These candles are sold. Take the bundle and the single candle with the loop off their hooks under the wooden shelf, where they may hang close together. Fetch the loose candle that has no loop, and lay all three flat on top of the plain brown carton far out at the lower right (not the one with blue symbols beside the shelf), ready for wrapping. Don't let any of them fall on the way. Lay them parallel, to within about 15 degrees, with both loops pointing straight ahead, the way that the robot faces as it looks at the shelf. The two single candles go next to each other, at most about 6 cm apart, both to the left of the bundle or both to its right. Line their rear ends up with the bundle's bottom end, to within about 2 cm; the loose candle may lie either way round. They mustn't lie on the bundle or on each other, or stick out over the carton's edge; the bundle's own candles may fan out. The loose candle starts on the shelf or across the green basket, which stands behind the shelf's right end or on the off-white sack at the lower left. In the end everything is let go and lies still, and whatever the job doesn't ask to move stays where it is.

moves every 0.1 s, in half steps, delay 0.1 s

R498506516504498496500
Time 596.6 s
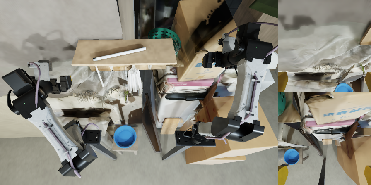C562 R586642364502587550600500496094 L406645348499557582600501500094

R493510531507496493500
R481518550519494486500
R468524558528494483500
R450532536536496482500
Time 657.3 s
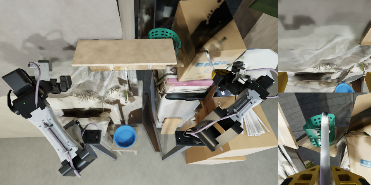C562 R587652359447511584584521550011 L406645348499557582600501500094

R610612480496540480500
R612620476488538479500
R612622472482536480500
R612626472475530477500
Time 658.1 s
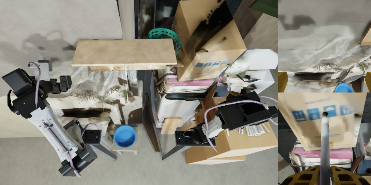C562 R623693351485531594598515511011 L406645348499557582600501500094

R609634466467514477500
R611632468469510475500
R609636468471508475500
R597642471475506477500
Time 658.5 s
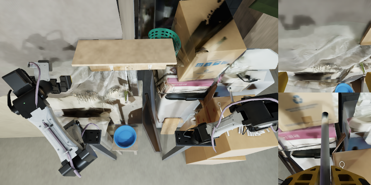C562 R638716346494545589599512501011 L406645348499557582600501500094

R587648472478504480500
R570640478484502484500
R556628482488500483500
R541610489492500485500
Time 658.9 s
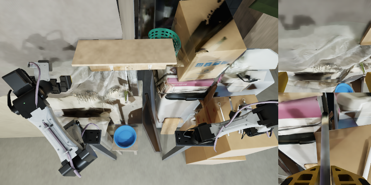C562 R648741342498554584600508497011 L406645348499557582600501500094

R531598493496500486500
R524582495497500488500
R522572496499498490500
R522552496499498488500
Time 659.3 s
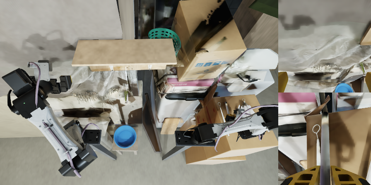C562 R649757341499556583600506497011 L406645348499557582600501500094

R524540497498498486500
R524524497499500488500
R524518497499500488500
R522512496499500488500
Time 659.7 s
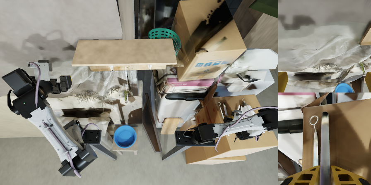C562 R650763341499556583600506497011 L406645348499557582600501500094

R522510496499500490500
R520508496499500490500
R520508496499500490500
R520508496499500490500
R520508496499500490500
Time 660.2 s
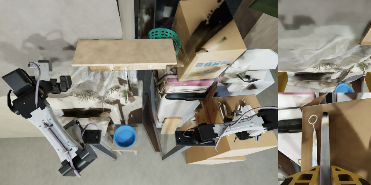C562 R650764341500556583600505497011 L406645348499557582600501500094

R516504496499498492500
R510502499
R506502499
hold
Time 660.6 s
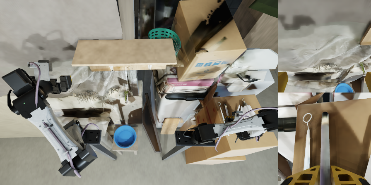C562 R652764341502556583600501498011 L406645348499557582600501500094

hold
hold
hold
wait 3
R498500500500502500514
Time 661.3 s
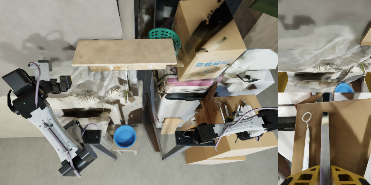C562 R653764341502556583600500498011 L406645348499557582600501500094

R498500500500500500512
R496500500500502502508
hold
hold
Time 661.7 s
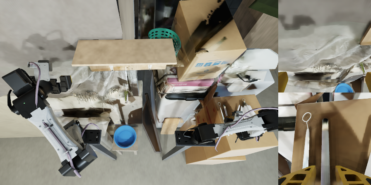C562 R653764341502556583600500498023 L406645348499557582600501500094

R496500500
R496490498
R496478500
R500444498498500500500
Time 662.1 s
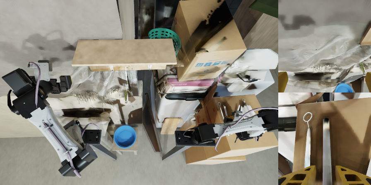C562 R651765341501556583600502497023 L406645348499557582600501500094

R508408495494500497500
R519370488485498490519
R520356482476498487519
R514370478472498487520
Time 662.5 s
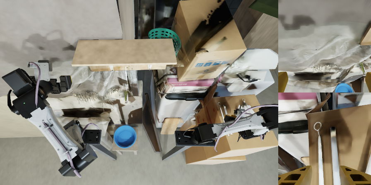C562 R649751339499560580600507497037 L406645348499557582600501500094

R510392477472496487511
R506428481477496489509
R504452485483496490500
R501472492489496491500
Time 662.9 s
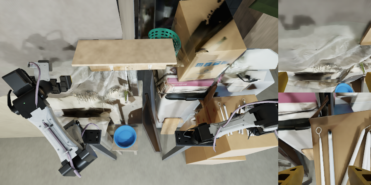C562 R650735336500569572600504496054 L406645348499557582600501500094

R502482498493496493500
R502484500497496492500
R500484502497496494500
R500484504499496494500
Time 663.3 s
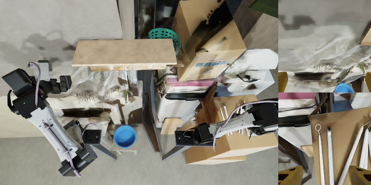C562 R650734335501572570600503495055 L406645348499557582600501500094

R500484504499496494500
R502486504499496494500
R500492504
R498496504
